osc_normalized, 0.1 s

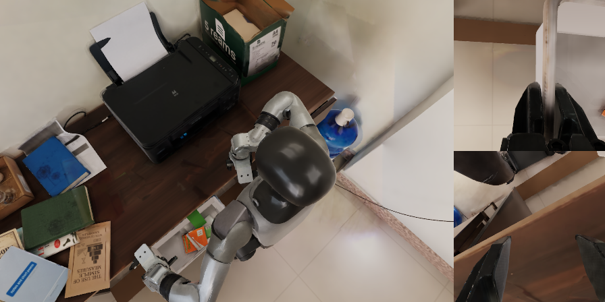R 167 -22 64, -2 0 -100, 41 91 -1, 56. L 76 370 -63, 32 -8 -94, 14 -98 13, 7. Camera -69 200 896, 34 -25 -91, -58 -81 0

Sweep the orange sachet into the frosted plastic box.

[0.000, 0.000, 0.000, 0.000, 0.000, 0.000, -0.38, -0.020, 0.022, 0.005, -0.006, 0.020, 0.000, 1.00]
